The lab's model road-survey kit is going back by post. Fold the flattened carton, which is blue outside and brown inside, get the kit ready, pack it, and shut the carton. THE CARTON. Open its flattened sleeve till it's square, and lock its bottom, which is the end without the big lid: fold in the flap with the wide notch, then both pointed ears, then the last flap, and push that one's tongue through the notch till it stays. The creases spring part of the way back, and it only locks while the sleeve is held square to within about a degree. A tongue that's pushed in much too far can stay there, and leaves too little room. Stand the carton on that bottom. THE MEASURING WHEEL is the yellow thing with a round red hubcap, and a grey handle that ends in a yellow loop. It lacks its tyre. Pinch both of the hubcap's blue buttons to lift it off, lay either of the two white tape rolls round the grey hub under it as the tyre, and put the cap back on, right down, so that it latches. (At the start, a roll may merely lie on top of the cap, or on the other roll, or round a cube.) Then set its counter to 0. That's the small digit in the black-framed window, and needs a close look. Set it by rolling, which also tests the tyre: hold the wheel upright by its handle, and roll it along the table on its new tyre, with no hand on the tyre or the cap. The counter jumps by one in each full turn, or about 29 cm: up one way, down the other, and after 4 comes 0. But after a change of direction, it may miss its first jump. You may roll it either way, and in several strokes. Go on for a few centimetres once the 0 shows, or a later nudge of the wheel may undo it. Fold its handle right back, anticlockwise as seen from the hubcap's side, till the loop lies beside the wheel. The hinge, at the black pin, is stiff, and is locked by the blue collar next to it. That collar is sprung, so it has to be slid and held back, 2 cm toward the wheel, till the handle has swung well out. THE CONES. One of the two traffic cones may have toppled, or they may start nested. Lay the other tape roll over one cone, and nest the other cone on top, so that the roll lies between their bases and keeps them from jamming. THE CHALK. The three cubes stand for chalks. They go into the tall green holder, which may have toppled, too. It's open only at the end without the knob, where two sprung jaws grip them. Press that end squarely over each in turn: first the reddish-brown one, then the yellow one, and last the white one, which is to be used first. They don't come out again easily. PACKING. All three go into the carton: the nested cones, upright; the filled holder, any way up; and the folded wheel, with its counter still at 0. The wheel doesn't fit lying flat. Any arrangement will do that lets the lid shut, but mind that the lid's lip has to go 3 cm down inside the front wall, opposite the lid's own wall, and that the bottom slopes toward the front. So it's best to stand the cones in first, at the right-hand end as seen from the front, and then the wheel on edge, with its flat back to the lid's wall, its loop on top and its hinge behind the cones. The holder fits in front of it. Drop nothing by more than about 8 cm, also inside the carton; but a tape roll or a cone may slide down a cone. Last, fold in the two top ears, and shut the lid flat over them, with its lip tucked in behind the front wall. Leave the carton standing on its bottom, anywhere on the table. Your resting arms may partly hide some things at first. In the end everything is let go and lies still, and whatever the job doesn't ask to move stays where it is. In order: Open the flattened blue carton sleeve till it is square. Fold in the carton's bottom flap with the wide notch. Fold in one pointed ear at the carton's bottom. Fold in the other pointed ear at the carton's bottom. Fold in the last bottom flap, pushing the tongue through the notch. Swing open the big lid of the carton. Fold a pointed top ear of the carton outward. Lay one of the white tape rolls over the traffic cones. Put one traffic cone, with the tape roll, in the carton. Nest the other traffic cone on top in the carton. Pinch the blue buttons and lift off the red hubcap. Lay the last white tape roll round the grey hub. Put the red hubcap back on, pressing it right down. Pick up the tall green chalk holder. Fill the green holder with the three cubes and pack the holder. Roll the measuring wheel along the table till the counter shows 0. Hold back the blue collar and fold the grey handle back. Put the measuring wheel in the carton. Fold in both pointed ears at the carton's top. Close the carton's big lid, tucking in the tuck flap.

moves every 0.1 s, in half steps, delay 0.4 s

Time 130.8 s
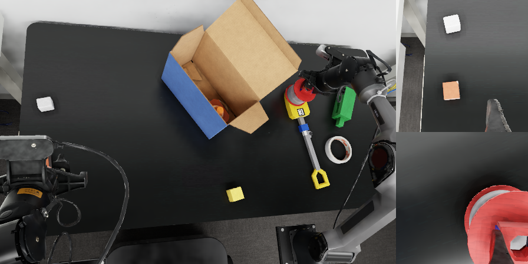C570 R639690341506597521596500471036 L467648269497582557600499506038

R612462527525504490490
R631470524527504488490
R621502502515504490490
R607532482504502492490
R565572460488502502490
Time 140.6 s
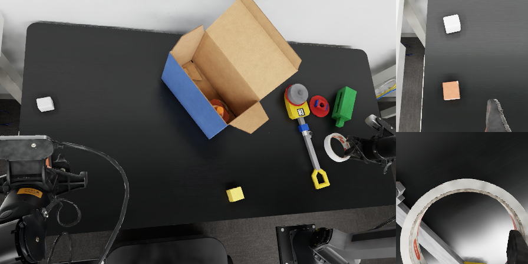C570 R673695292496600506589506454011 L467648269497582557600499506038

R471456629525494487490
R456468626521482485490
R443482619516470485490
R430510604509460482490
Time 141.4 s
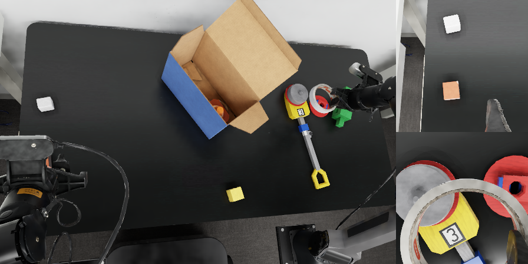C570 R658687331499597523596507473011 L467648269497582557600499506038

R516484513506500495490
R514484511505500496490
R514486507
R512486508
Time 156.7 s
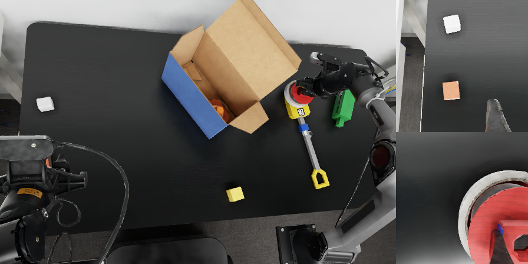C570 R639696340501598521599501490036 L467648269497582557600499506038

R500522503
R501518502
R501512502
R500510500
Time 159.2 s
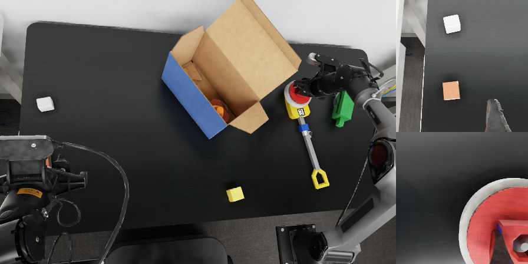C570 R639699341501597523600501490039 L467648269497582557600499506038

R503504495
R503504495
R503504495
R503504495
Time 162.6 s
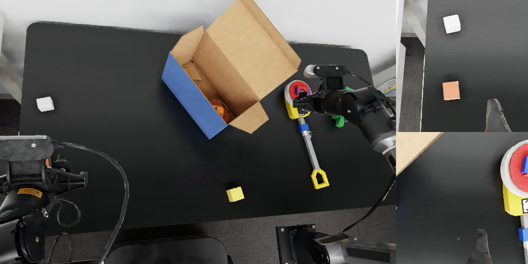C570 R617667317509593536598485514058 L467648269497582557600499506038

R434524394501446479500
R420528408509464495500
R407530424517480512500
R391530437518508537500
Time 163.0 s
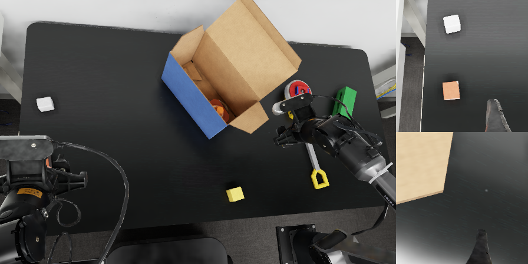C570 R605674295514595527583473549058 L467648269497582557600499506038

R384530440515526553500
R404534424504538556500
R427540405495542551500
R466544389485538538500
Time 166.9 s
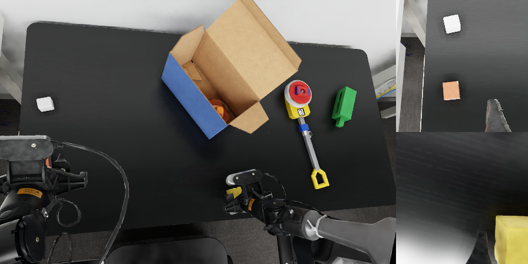C570 R581708258492597525595501530058 L467648269497582557600499506038

R481488502502498509500
R483488501504498507500
R483488501504498507500
R483488501504498507500
R483490501501496507500
R482490500501496507500
R482490500501496507500
R482488500501498507500
R482488500502498509500
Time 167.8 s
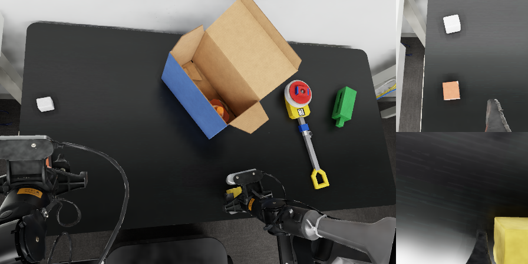C570 R581708258492596525596501529058 L467648269497582557600499506038

R483488501504498507500
R483488501504498507500
R483488501504498507500
R482488500501496507495
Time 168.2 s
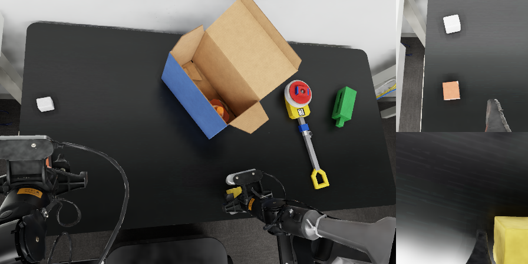C570 R581709258492597525596501530058 L467648269497582557600499506038

R482488500501496507495
R482488500501496507490
R480488501502498509490
R481488502502498509490
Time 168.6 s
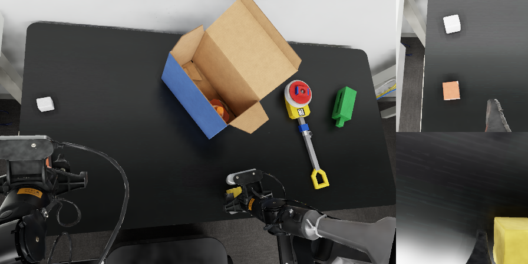C570 R581708258492596525596501529056 L467648269497582557600499506038

R481488502504498507490
R481488502504498507490
R481488502504498507490
R482488500502498509490
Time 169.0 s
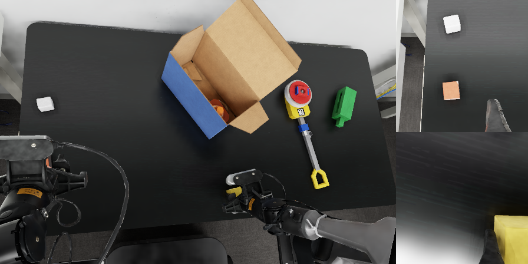C570 R582709258492597524595501530044 L467648269497582557600499506038

R482488500502496509495
R482488500501496507495
R480460501502496506495
R477432503501496507505
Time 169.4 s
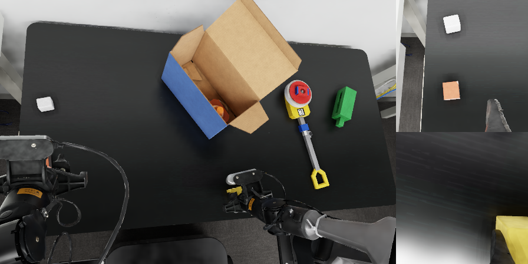C570 R581709258492597525596501529035 L467648269497582557600499506038

R439432517500488510500
R406446528500480510500
R381464541500468510500
R375474546499460506500
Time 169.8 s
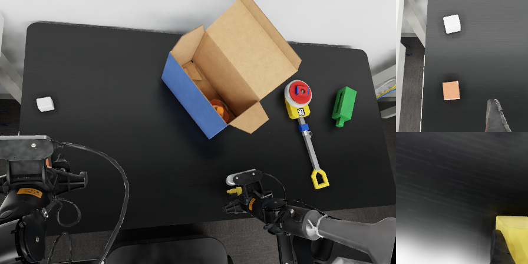C570 R581707258491597524595501530035 L467648269497582557600499506038

R379480558504450502500
R385480565507444499500
R406496562508448501500
R425508554507456502500
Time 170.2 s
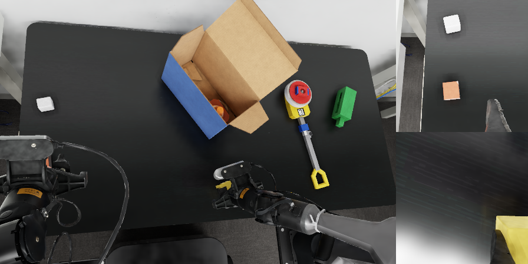C570 R569702262487597521591503541035 L467648269497582557600499506038

R451524532505474503500
R463530518505486506500
R469512510506496511500
R471498508506496511500
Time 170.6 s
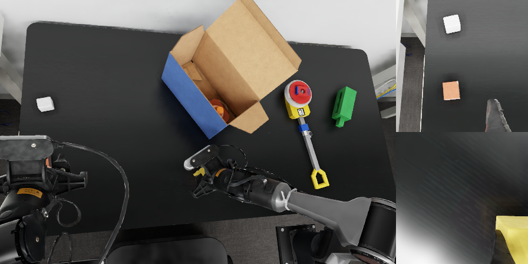C570 R554704272485597518577500564035 L467648269497582557600499506038

R478496505504498507500
R484496503504498505500
R484496503504498505520
R484496503502498506520
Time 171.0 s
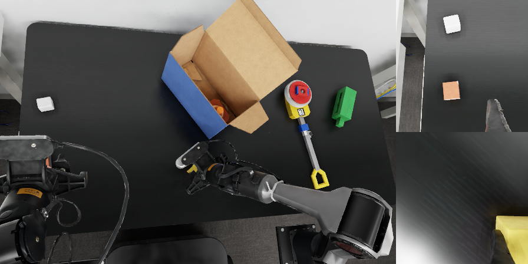C570 R551709274484597517572500569035 L467648269497582557600499506038

R483492501502498506513
R480482504505498509500
R478480505505498509500
R478480505505498509500
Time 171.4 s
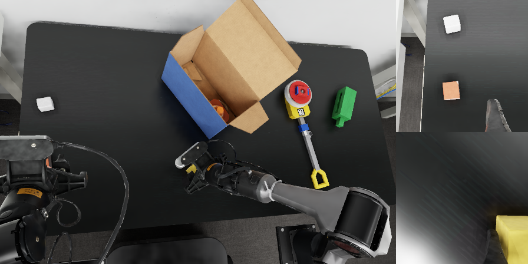C570 R551710274485597517572499569048 L467648269497582557600499506038

R480480504505498509500
R480478504505498509500
R480478504505498509500
R480478504505498509500
R480478504505498509500
R478478505505498509500
R480480504504498507500
R484482503504498507500
R484482503504498505500
R484482503502498506500
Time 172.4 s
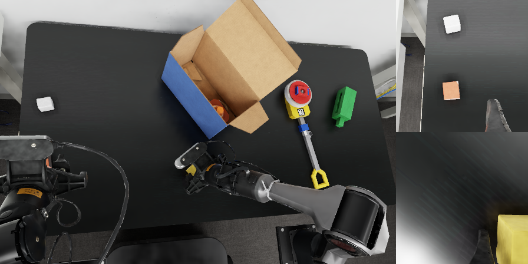C570 R551711274485597517572499569055 L467648269497582557600499506038

R486484501504498505500
R487484503504498505500
R486484501502500506500
R485484504502498506500
R487484503504498505500
R486484501502498506500
R486484501502500506500
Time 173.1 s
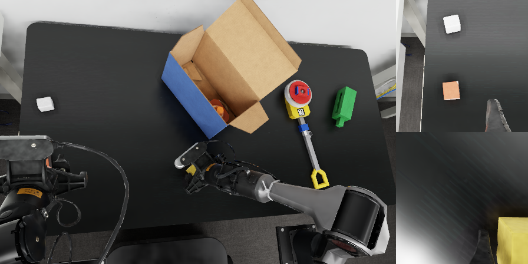C570 R551711274484597517572500570055 L467648269497582557600499506038

R486484501502498506500
R486450501502498506500
R486414501502500506500
R492384499504496502500
R497368497504492499500
R509362492506486495500
R517356489508484494500
R530356489508486494500
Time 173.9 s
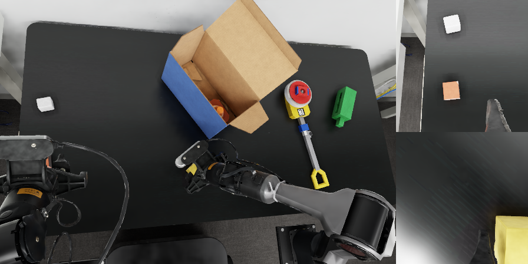C570 R550704275482597518572500570055 L467648269497582557600499506038

R539358491506488495500
R555366504503496495500
R567372515502502496500
R579390539502516499505
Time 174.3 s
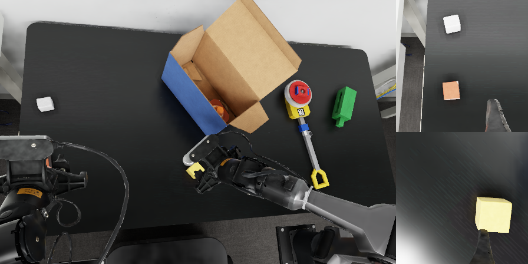C570 R552684275485597520567495574055 L467648269497582557600499506038

R585404557501526502505
R589426574501534504500
R590440584502540506500
R589456590504542505500
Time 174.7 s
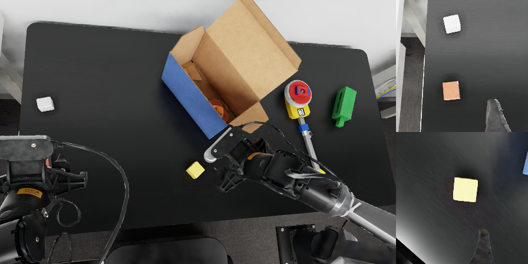C570 R560664276488597522566492574056 L467648269497582557600499506038

R590464591504542505500
R593474592504542505500
R593482592504542502500
R596488589504540502500
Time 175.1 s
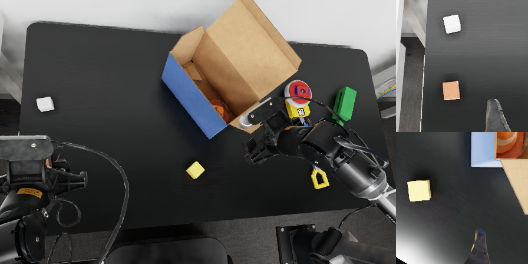C570 R577653291493596525582492556059 L467648269497582557600499506038

R599490587504538499500
R607492583505536496505
R609492579505534496505
R615496574505532493500
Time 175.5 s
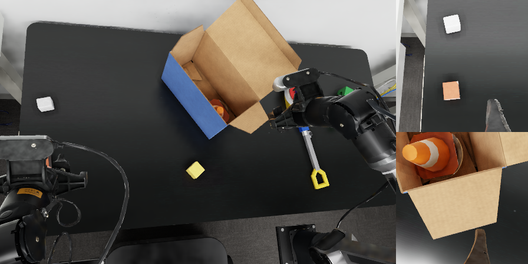C570 R592651305497596528593492537059 L467648269497582557600499506038

R618498569504530492500
R622504563501526492500
R622510561498524491500
R623520552496520493500
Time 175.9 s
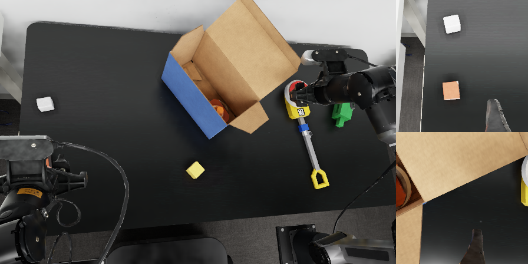C570 R611652320506595529599490513064 L467648269497582557600499506038

R620530546495520494500
R618542540493518498500
R614550536496518501500
R611558528497516505500
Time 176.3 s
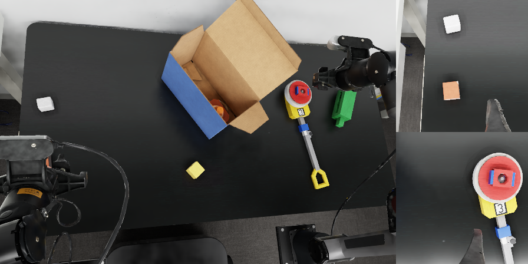C570 R632655331513595527599487497064 L467648269497582557600499506038

R607562526499516508500
R601566523502518512500
R600568519503518513500
R599570510506520513500
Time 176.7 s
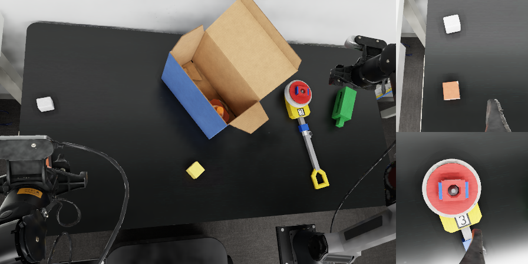C570 R652666335517597519598485486064 L467648269497582557600499506038

R599572504506520513500
R598572500507520512500
R600574496507520512500
R565542501508514509500
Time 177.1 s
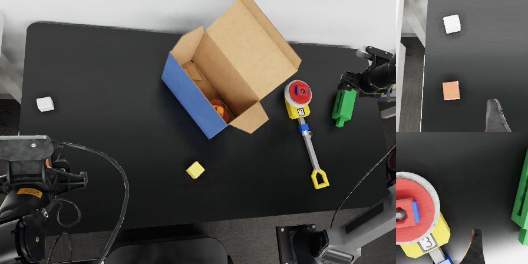C570 R667678336513598515597491476064 L467648269497582557600499506038

R533512509508506504500
R507488515508500501500
R496480521509496498500
R495482519507496499500
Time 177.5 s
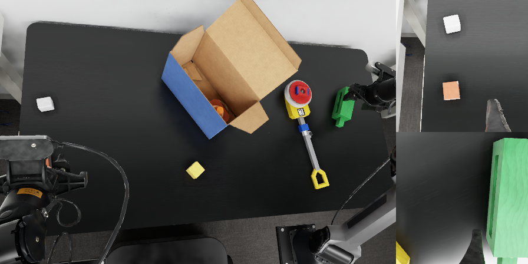C570 R684693333507599513593498464064 L467648269497582557600499506038

R497482518506498498500
R497482518506498498500
R497484515506498498500
R496484514506498498500
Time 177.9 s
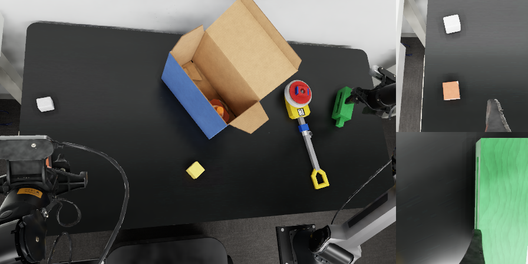C570 R687695332506599513592500462064 L467648269497582557600499506038

R496486514
R496486514
R495486512
R496486511
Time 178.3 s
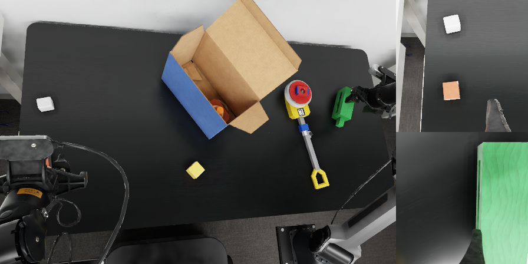C570 R687695333506599514592500462064 L467648269497582557600499506038

R496486511
R496486511
R496486511
R496486511
R496486511
R496486511
R498486510
R499488508
R498488507
R499490506
R501490504
R501492504
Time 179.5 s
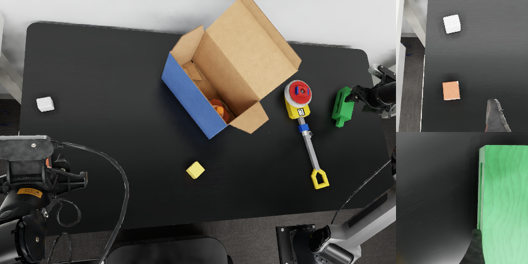C570 R686695334506599515593500462064 L467648269497582557600499506038

R500492503
R500492503
R500492503
R500494503
R500494503
R500494503
R501496502
R501496502
R500496503
R501494502
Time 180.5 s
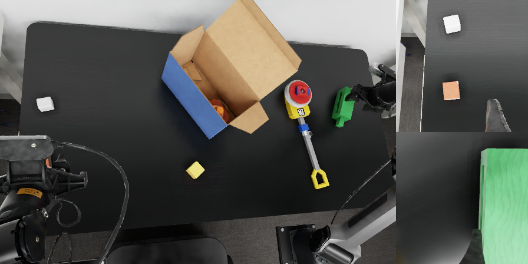C570 R686694334507599516593500463064 L467648269497582557600499506038

R501496502
R501496502
R501496502
R501496502
R502516506
R502536509
R501534507
R498548504
R497554500
R496556498495498504500
R496546495495498504500
R496540495495498504500
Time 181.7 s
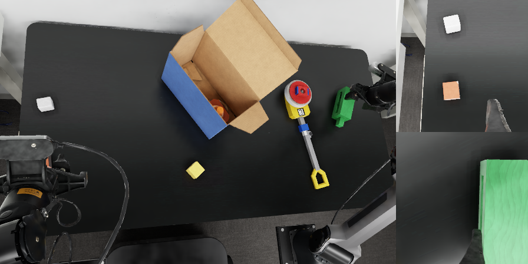C570 R687695336508598519593499463064 L467648269497582557600499506038

R496536495
R496536495
R497538497
R496538495
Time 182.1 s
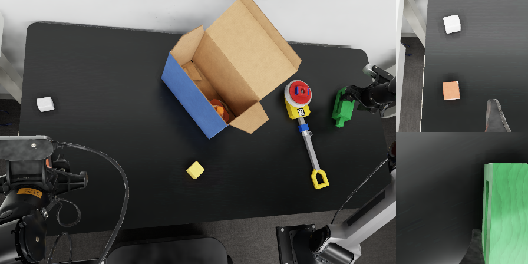C570 R687701337507598519593500463064 L467648269497582557600499506038

R496538495
R496532495
R495526494
R495522494
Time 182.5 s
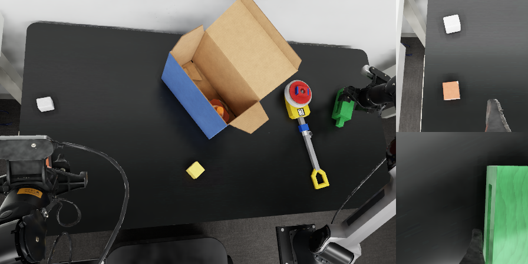C570 R687703338507598519593500463064 L467648269497582557600499506038

R496520493
R496520493
R495518494
R496518493
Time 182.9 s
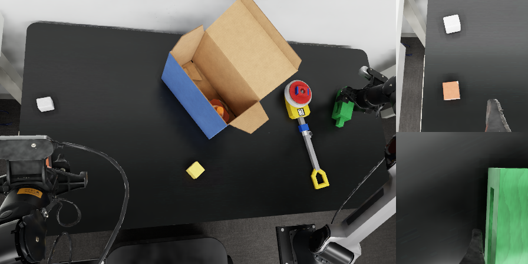C570 R687706338507598519593500463064 L467648269497582557600499506038

R495518494
R495518494
R495518494
R496518493
R495518494
R495516494
R495514494
R496512495
R498512494
R496512493
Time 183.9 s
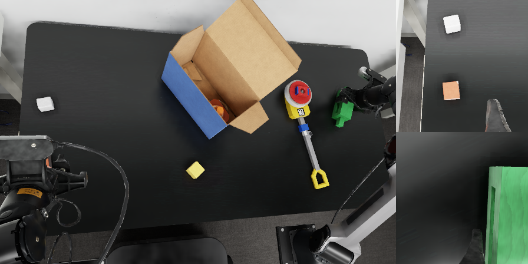C570 R687706338507598518593500463064 L467648269497582557600499506038

R496512493
R496512495
R496512495
R498512494
R498510494
R496510495
R496512495
R498512494
R496510495
R496510495
R496510495
R498512494
R498512494
R496510495
R496508495
R496508495
R498508494
R498508494
R498508494
R497508497
R497508497
R499506496
R497506497
R497506497
R499506498
R499506498
R497506497
R499504498
R499504498
R499504498
R499504498
R499504498
R499504498
R499504498
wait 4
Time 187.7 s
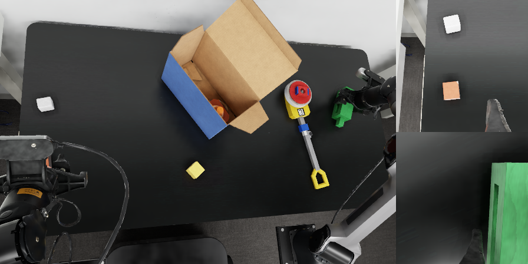C570 R687708337506598517593500464064 L467648269497582557600499506038

R500500500500500500492
R500500500500500500492
R499500498500500500485
R499500498500500500485
R500500500500500500485
R500498500500500500485
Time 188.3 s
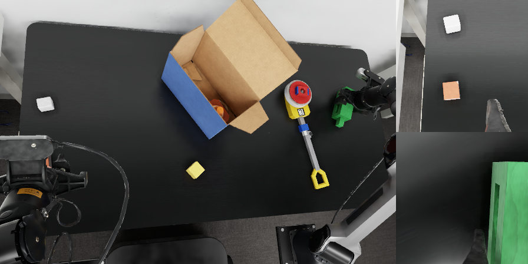C570 R687708337506598517593500464057 L467648269497582557600499506038

R500498500500500500485
R500498500500500500492
R500498500500500500492
R498462501500500500492
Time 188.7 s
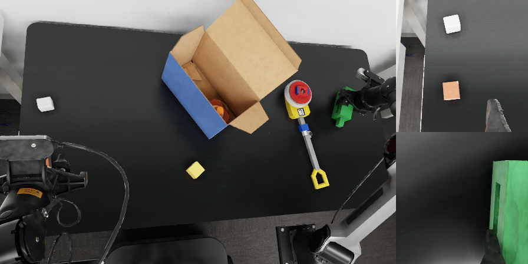C570 R687708337506598517593500464044 L467648269497582557600499506038

R496426501
R480394519510502500490
R465370539521504501490
R448362556528508503490
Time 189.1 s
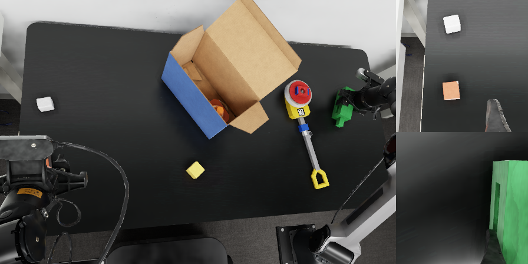C570 R687708337506598517593500464044 L467648269497582557600499506038

R434364562532508505490
R426366555532510507490
R424368549532508510490
R420366545531508513490
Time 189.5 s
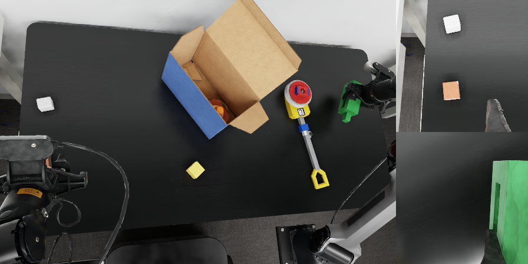C570 R684695340505598521593503464044 L467648269497582557600499506038

R418366539531508513490
R413366533531506516490
R411368527531506516490
R407370522529504520490
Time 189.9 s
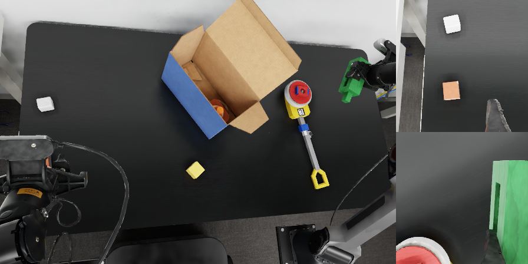C570 R671676349503593536592512462044 L467648269497582557600499506038

R403372517529504520490
R398374511527502524490
R394376506527502524490
R390380502526500528490
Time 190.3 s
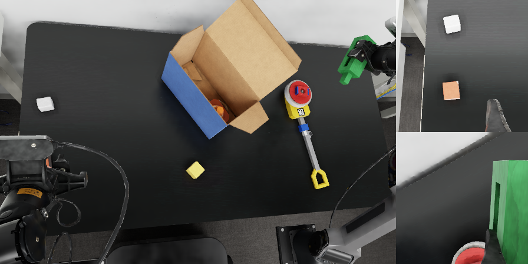C570 R656655355496586551589527463044 L467648269497582557600499506038

R386384500524500529490
R381392494521498535490
R379398491519498536490
R372406486514496540490
